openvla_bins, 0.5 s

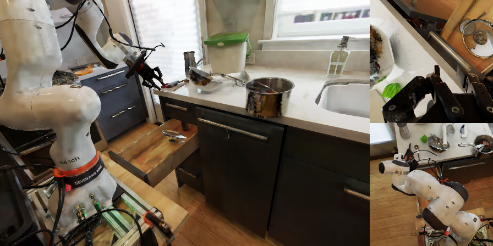R -133 -206 1019, 72 66 23, -68 59 43, 31. Camera 366, -13 -86 -50

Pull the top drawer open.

117 168 146 102 104 66 94
